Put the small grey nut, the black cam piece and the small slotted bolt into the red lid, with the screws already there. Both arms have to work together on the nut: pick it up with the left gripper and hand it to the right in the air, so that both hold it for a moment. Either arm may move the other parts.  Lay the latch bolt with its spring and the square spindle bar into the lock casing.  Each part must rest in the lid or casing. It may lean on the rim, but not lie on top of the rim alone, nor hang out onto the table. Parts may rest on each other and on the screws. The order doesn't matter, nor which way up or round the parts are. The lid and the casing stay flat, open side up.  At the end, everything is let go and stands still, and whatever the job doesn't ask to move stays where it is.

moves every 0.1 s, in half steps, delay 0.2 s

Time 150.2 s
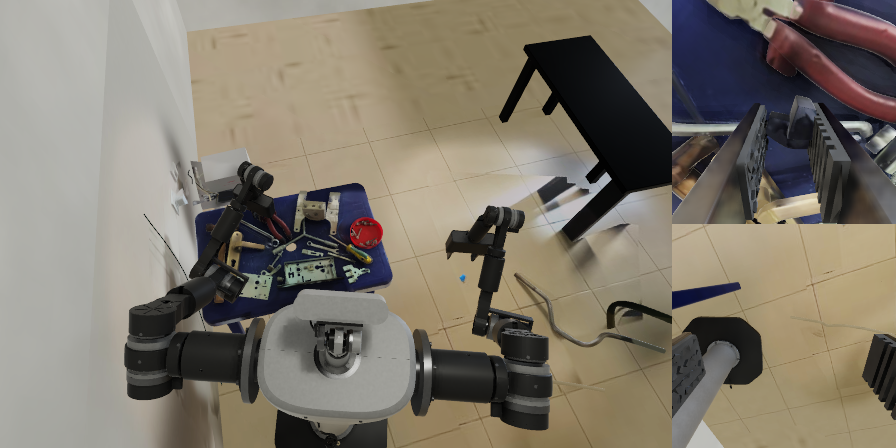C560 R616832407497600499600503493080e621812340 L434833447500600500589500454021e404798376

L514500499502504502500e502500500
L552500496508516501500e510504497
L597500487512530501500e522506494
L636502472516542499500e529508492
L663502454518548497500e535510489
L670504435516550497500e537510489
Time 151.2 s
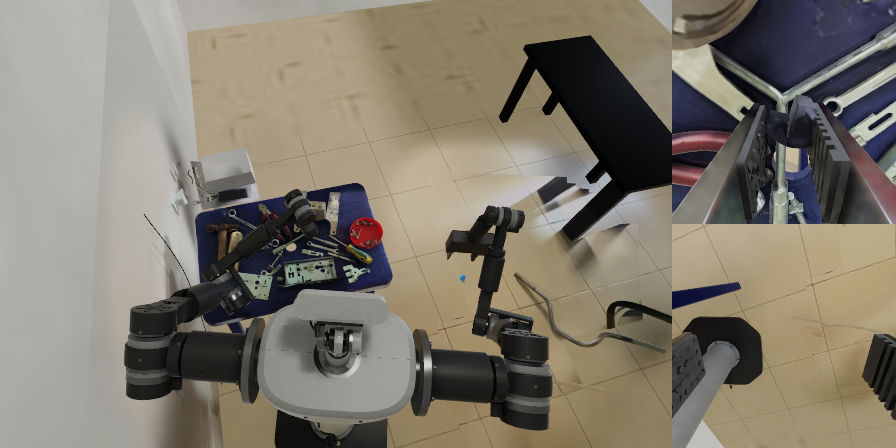C560 R616832407497600499600503493080e621812340 L476834436506599516560509421021e413800374

L506500496
hold
hold
hold
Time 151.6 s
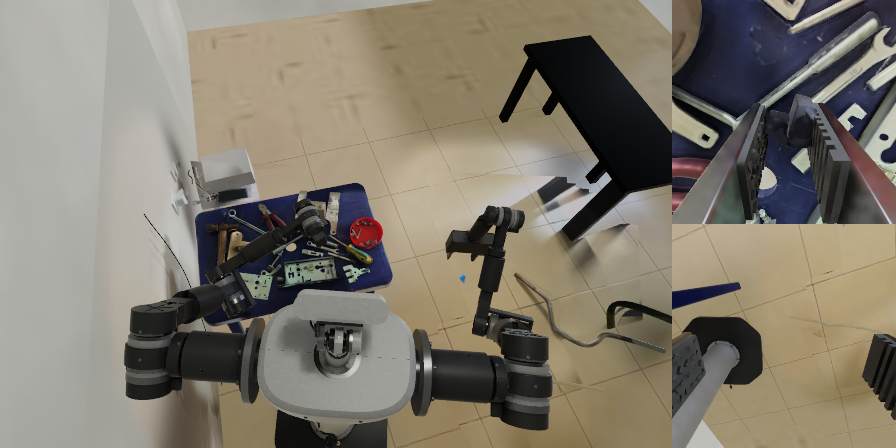C560 R616832407497600499600503493080e621812340 L487834429510598518552510415021e416801373

L512502505500504500500e506498502
L547506517504516498500e525490506
L590510529512530495500e545482509
L623512537516542495500e563472511
L641510540520548497500e575464512
L647506539524550496500e581458510
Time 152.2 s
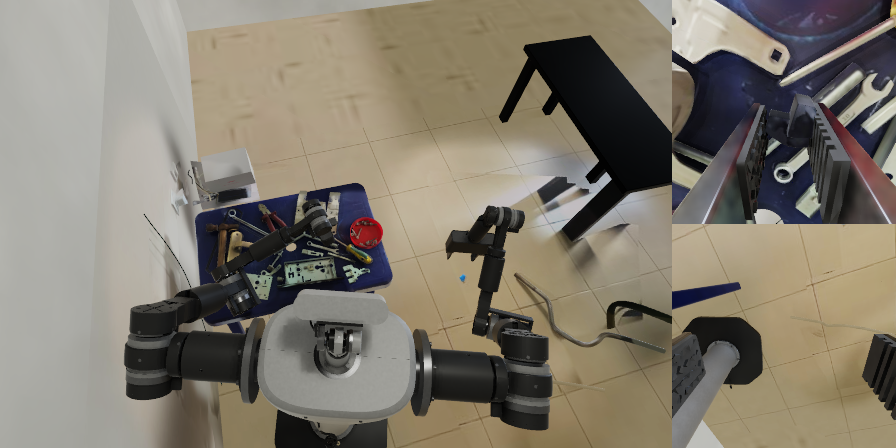C560 R616832407497600499600503493080e621812340 L499836434515597521538514408021e422798374

L641500534524550498500e577456508
L624496527524546500500e571456505
L596494519520536501500e554464502
L557496510512520501500e534478501
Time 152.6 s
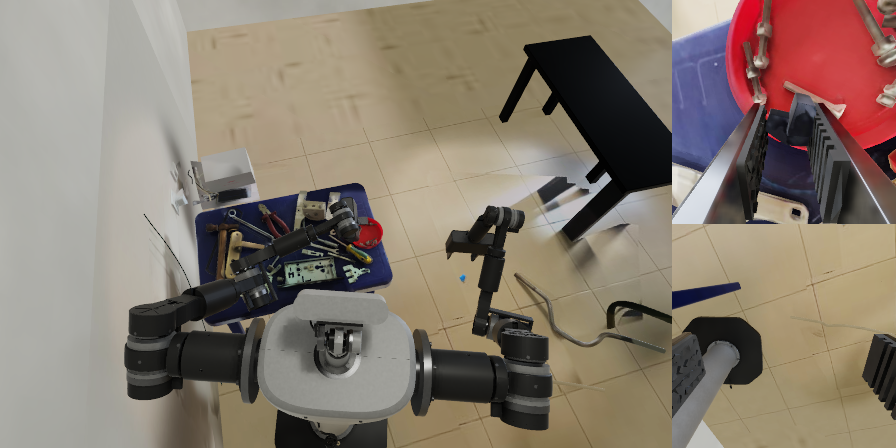C560 R616832407497600499600503493080e621812340 L528838442527592529503530405021e436791376

L522498502504506500500e514490501
L506498500
hold
hold
